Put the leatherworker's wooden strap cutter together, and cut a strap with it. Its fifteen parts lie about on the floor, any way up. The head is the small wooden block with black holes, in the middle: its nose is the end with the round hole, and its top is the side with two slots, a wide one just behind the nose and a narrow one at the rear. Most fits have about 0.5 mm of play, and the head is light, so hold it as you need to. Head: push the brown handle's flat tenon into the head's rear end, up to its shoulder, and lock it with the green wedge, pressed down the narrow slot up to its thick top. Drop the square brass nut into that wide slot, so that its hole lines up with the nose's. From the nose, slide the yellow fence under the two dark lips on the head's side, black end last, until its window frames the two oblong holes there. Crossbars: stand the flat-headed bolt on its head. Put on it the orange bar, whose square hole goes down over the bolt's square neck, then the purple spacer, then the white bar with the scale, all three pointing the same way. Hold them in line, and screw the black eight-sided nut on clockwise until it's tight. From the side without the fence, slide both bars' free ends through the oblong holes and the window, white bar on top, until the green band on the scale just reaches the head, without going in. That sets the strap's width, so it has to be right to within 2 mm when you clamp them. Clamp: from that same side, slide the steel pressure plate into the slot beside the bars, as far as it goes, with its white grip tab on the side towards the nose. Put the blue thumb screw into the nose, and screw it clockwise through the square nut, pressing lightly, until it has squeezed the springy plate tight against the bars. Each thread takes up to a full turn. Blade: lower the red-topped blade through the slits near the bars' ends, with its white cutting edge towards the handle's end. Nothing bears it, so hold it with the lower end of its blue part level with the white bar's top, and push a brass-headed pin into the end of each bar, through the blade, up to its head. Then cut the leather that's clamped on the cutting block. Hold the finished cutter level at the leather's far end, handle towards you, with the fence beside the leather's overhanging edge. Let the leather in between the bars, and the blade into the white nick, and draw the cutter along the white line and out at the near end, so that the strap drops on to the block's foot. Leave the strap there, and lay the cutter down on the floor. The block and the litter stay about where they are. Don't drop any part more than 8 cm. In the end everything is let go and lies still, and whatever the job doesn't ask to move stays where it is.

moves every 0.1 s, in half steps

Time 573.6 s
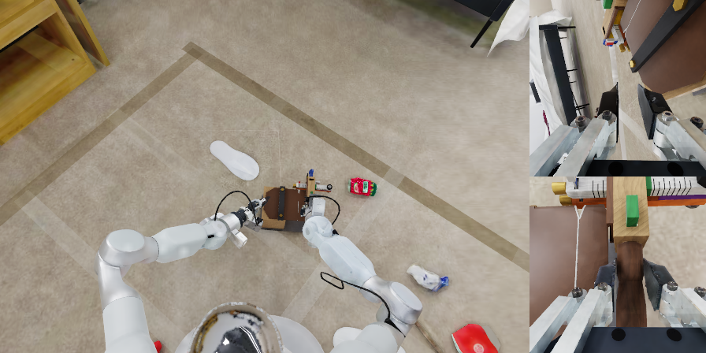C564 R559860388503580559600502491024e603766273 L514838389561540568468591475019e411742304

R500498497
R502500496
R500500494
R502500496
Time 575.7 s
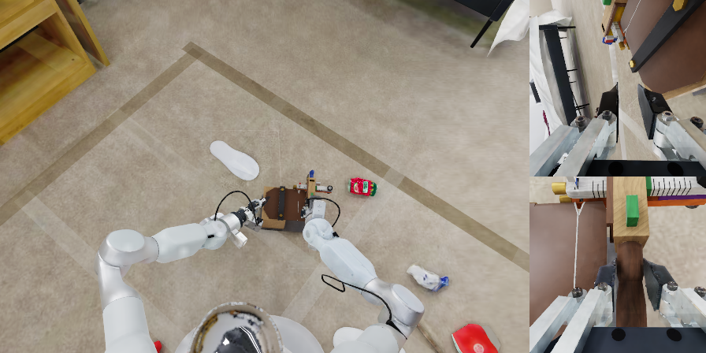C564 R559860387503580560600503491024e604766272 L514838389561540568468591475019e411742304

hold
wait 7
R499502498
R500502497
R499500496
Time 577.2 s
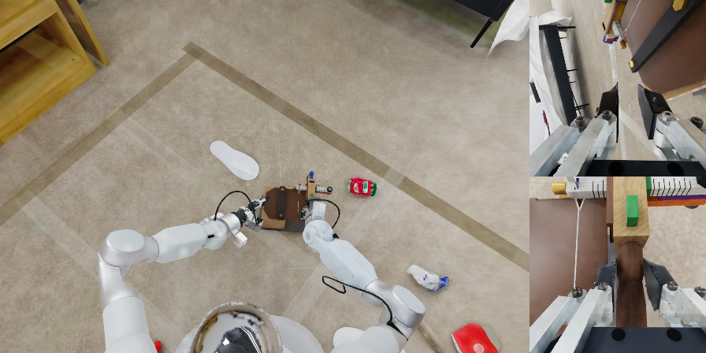C564 R559860386503580561600503491024e605766271 L514838389561540568468591475019e411742304

R499500496
R499500496
hold
R502500496
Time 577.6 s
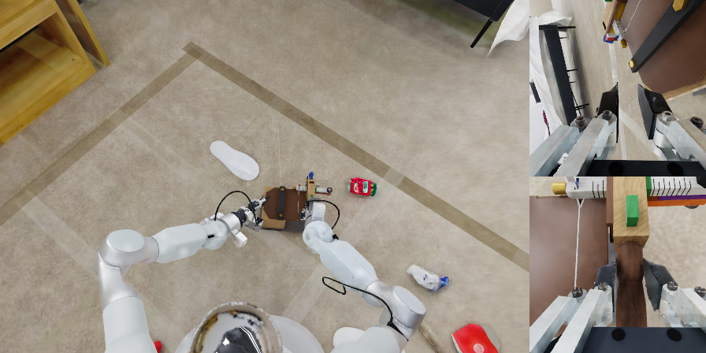C564 R559860385503580561600503491024e605766270 L514838389561540568468591475019e411742304

R502500496
hold
R500500497
hold
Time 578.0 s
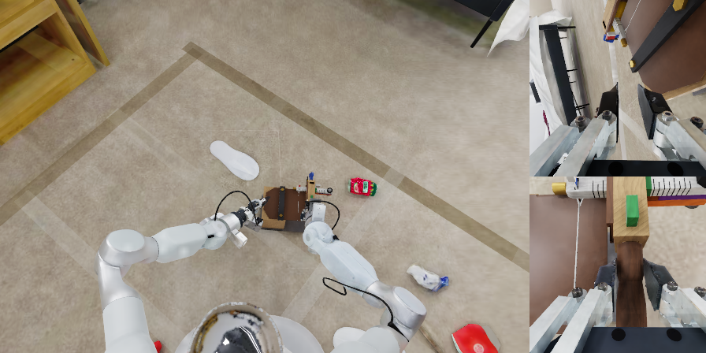C564 R559860384503579561600503491024e605766270 L514838389561540568468591475019e411742304

R500500497
hold
R500500497
hold
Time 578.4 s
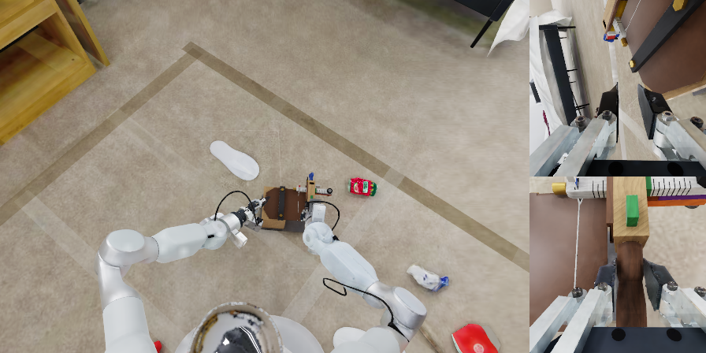C564 R559860384503579561600503491024e605766270 L514838389561540568468591475019e411742304

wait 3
R500500497
R499500493
R499500490
R499500490
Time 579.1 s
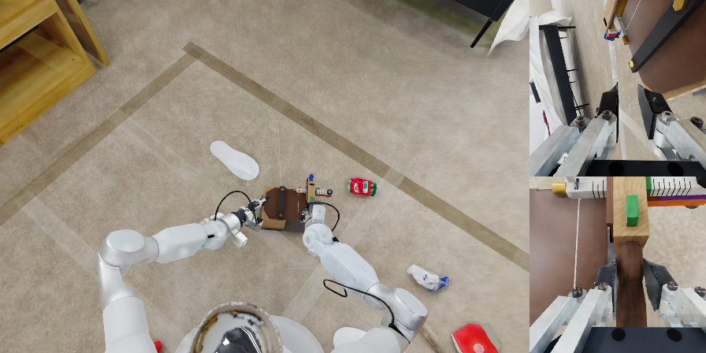C564 R559860382503580561600503491024e606766269 L514838389561540568468591475019e411742304

R500500487
R498500486
R499500483
R497500481
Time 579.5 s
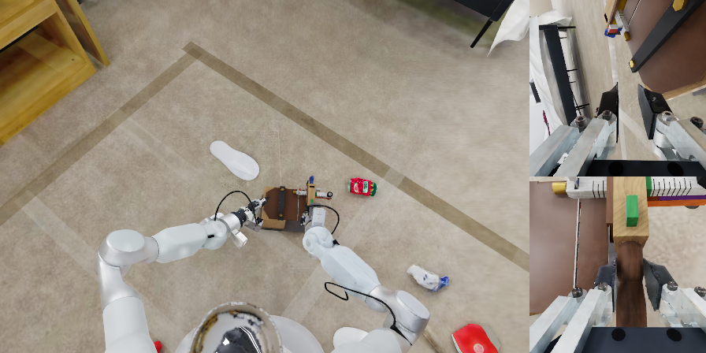C564 R559860380503579561600503491024e607766267 L514838389561540568468591475019e411742304

R497500479
R499500477
R498502476
R497502479
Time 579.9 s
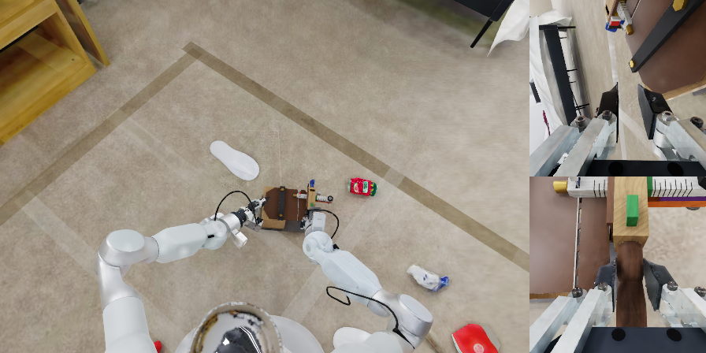C564 R559860376503579561600503491024e609765265 L514838389561540568468591475019e411742304

R497500479
R497500479
R497502479
R497502479
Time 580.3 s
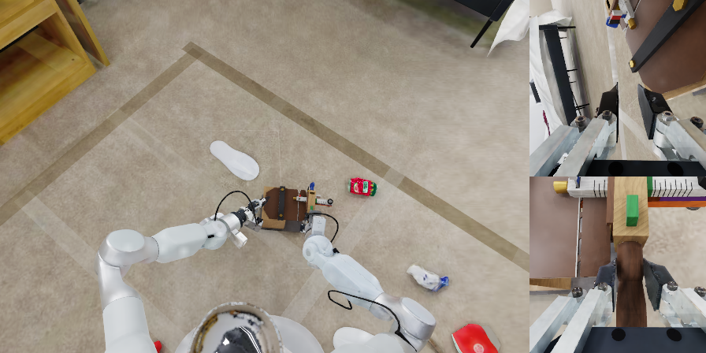C564 R558860372503579561600503491024e610765263 L514838389561540568468591475019e411742304

R498502476
R498502476
R497502479
R497500479
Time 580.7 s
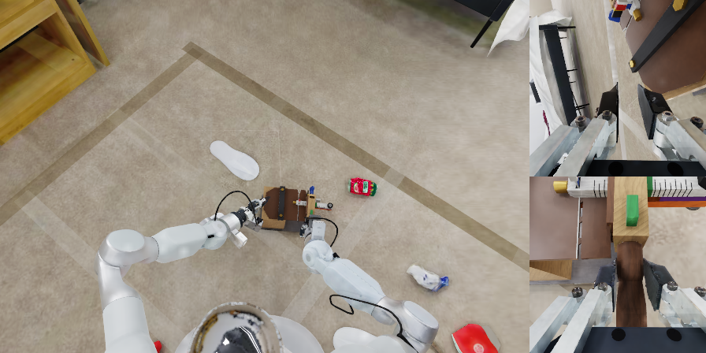C564 R558860367503579561600503491024e612765260 L514838389561540568468591475019e411742304

R499500477
R499502477
R498504476
R498502476e503504482
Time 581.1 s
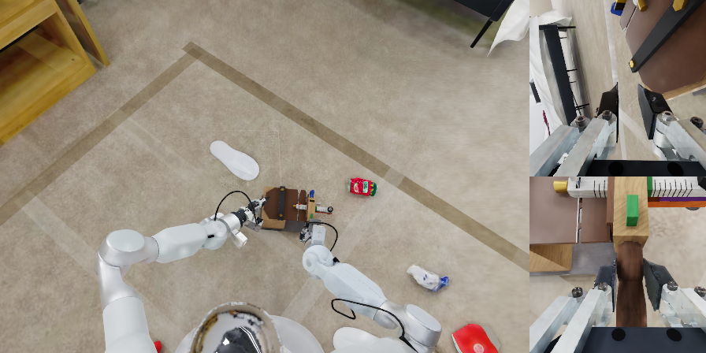C564 R558860363503579561600503491024e613764258 L514838389561540568468591475019e411742304

R497500479e503504482
R497500479
R499500480
R497502479
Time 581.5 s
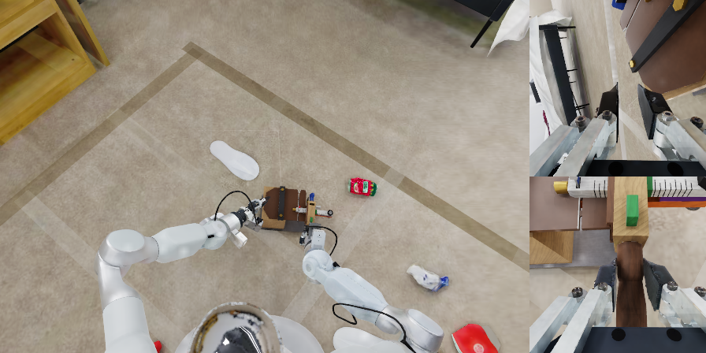C564 R557860360503579561600503491024e614764255 L514838389561540568468591475019e411742304

R496502477
R498502476
R497500479
R497500479
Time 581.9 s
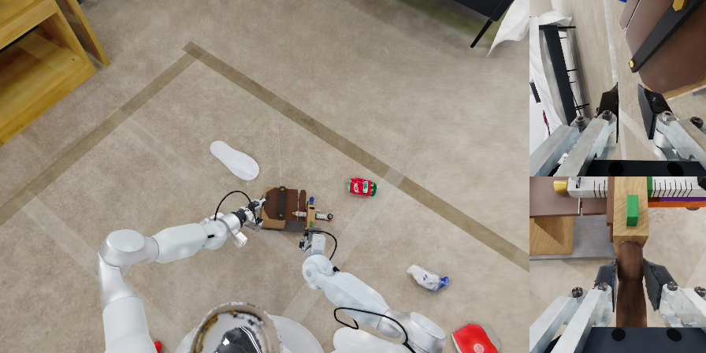C564 R557860355503579561600503491024e615764253 L514838389561540568468591475019e411742304

R497500479
R498502476
R498504476
R498504476
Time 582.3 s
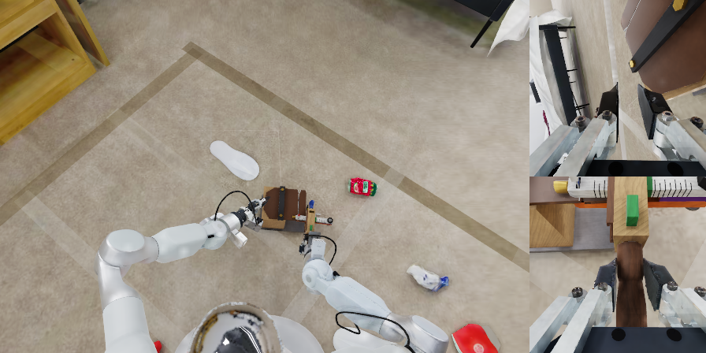C564 R557860351503579561600503491024e616763251 L514838389561540568468591475019e411742304

R497502479
R496502477
R498502476
R499502477
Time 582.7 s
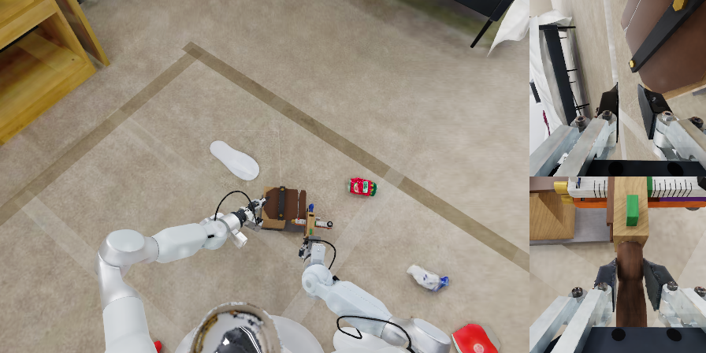C564 R556860347503579561600503491024e617762249 L514838389561540568468591475019e411742304

R498500486
R498500488
R497500487
R498502486
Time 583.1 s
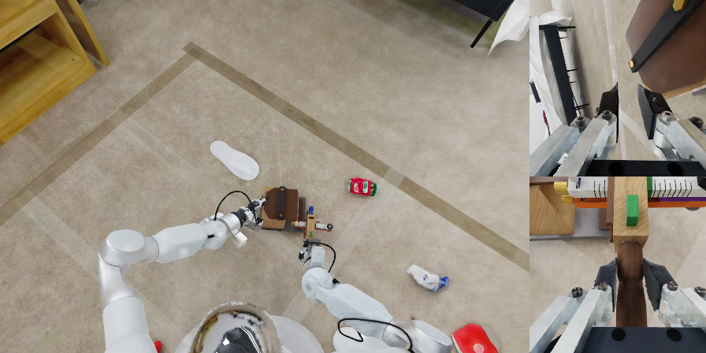C564 R556860345503579561600503491024e618762248 L514838389561540568468591475019e411742304

R500500487
R501500489
R500500487
R498500491
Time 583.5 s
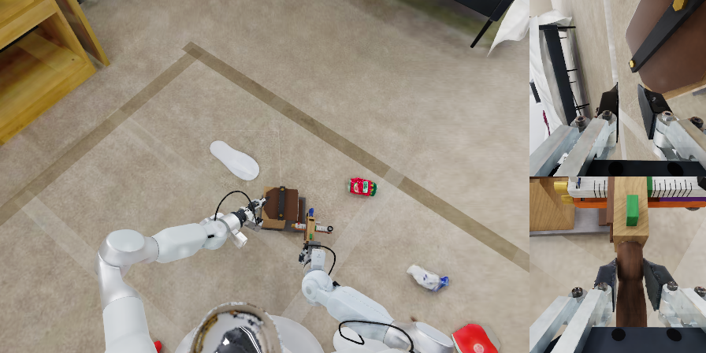C564 R556860343503580560600503491024e619761247 L514838389561540568468591475019e411742304

hold
hold
hold
R529502494
R558504488
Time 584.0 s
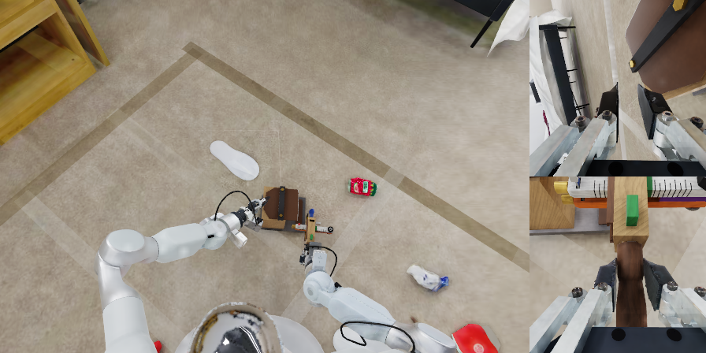C564 R559860342502579561600503492024e620759246 L514838389561540568468591475019e411742304

R579508485
R581510487
R566510488
R566520488500504497490
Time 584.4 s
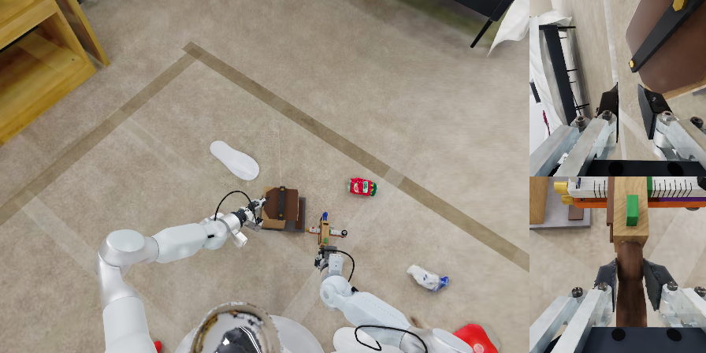C564 R572862339503579561600503491024e626752243 L514838389561540568468591475019e411742304

R565528487500506500490
R561528485
R562532489500506497490
R560538491500508497490e497508481
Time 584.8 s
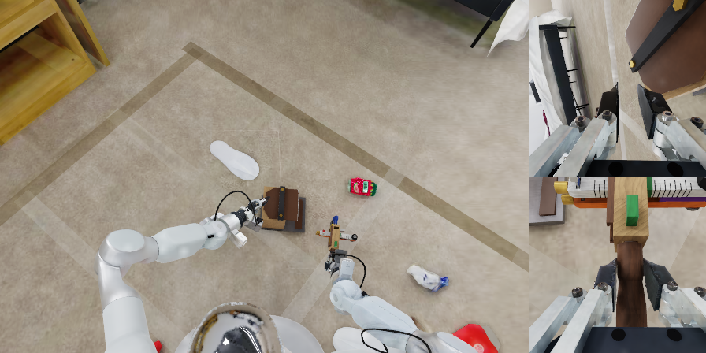C564 R583868337506579561599503488024e627750240 L514838389561540568468591475019e411742304

R555540487499506498490e496510483
R539544490498506501490
R530546495
R520538496
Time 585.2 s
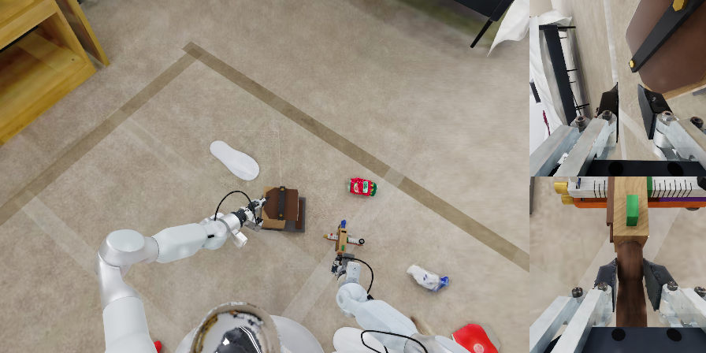C564 R591876336507579560599503484024e626753239 L514838389561540568468591475019e411742304

R509534495
R502532499
R499532498
R498524501
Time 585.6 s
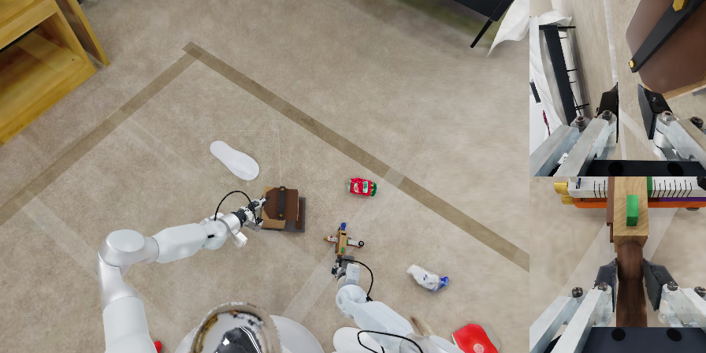C564 R592881335507580560599503484024e623756239 L514838389561540568468591475019e411742304

R500514503
R498512501
R500514503
R498514501
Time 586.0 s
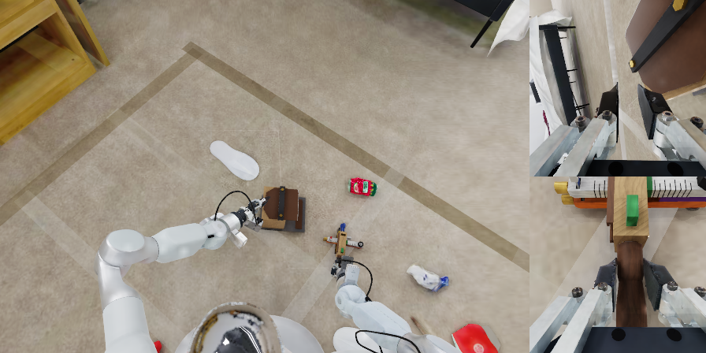C564 R592884335508580560599503484024e622758239 L514838389561540568468591475019e411742304

R498514501
R498514501
R500512500
R500508500
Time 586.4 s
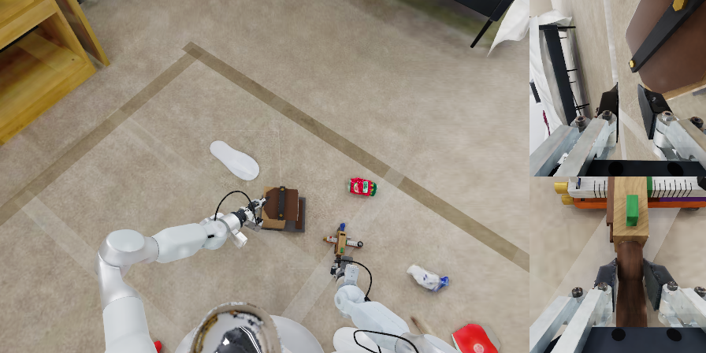C564 R592885336508579561599503484024e621759239 L514838389561540568468591475019e411742304

R500506497
R499506496
R499506496
R499506496
R499506496
R499506496
R499506496
R499506496
R499506496
R499506496
R499506496
R499506496
R499506496499502498525
R499506496499502498525
R499506496498500501522
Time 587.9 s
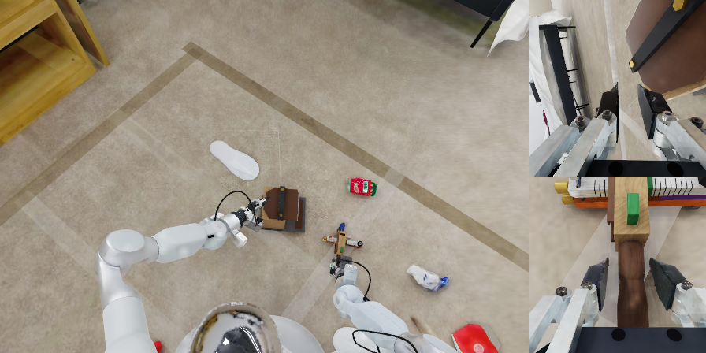C564 R591886336508579561599503484043e621760239 L514838389561540568468591475019e411742304

R502504496498500501508
R505502496
hold
hold
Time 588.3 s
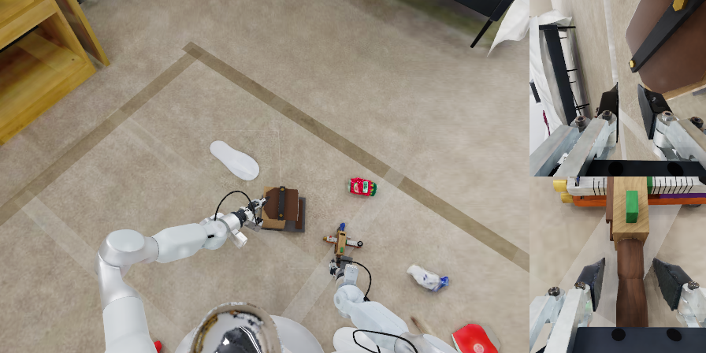C564 R591886336508579560599503484047e621759239 L514838389561540568468591475019e411742304

hold
R498486486
R496468474
R493452470
R491444471
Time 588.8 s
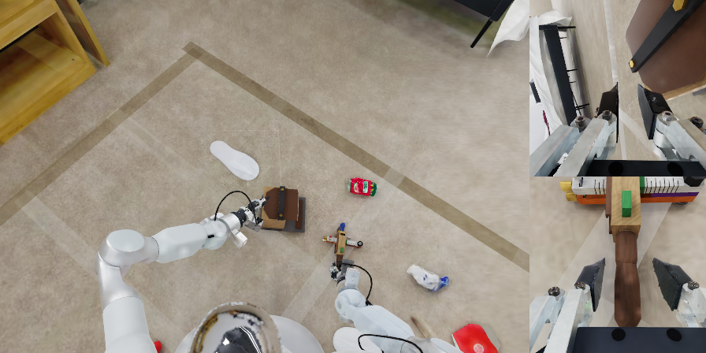C564 R591881331508580560599502483047e624755237 L514838389561540568468591475019e411742304

R492432472
R492424475
R494414484
R492412488
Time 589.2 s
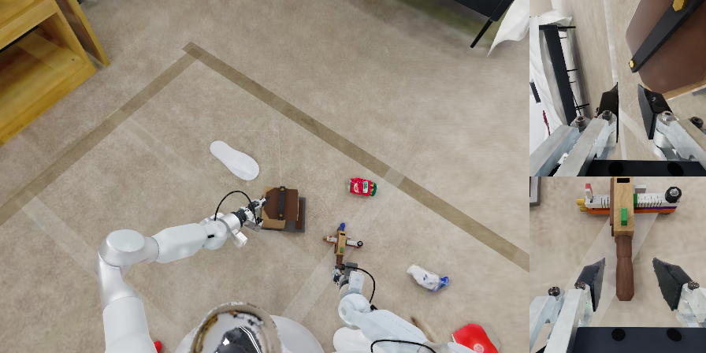C564 R591867325508580560599502483047e631744235 L514838389561540568468591475019e411742304

R496418493
R495428491
R496458495e511470491
R496484501
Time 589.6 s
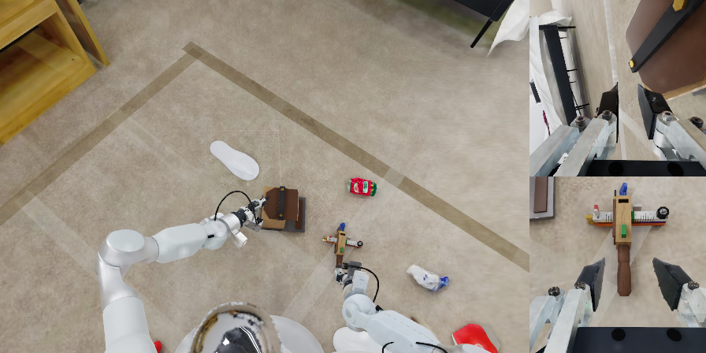C564 R590854324508580560599502483047e635733234 L514838389561540568468591475019e411742304

hold
R496498501
R496498501
hold
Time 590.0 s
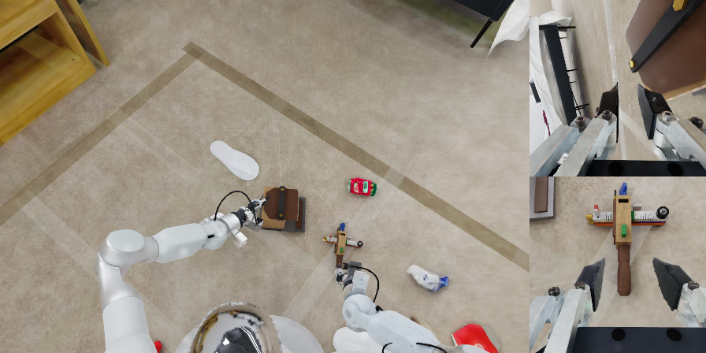C564 R590854324508580560599503484047e635733234 L514838389561540568468591475019e411742304

hold
hold
hold
hold
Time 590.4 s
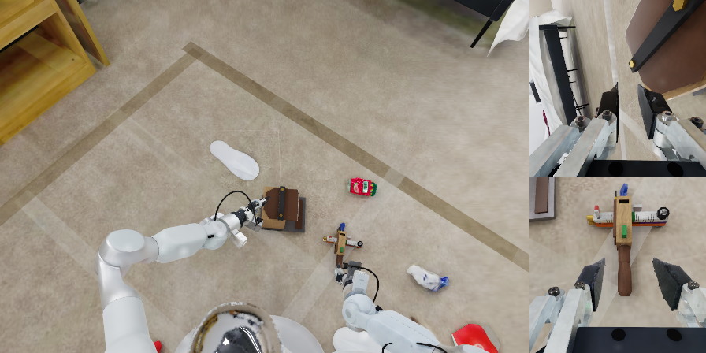C564 R590854324508579560599503484047e635734234 L514838389561540568468591475019e411742304

hold
hold
hold
hold
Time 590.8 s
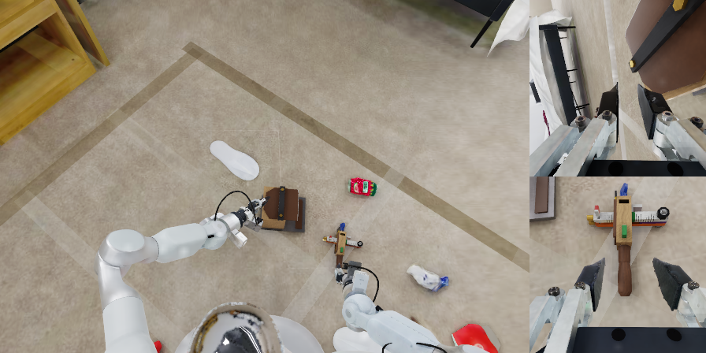C564 R590854324508579560599503484047e635734234 L514838389561540568468591475019e411742304

hold
hold
hold
hold
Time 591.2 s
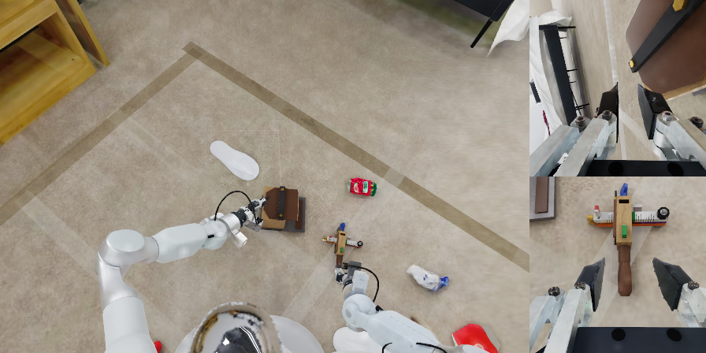C564 R590854324508579560599503484047e635734234 L514838389561540568468591475019e411742304

done
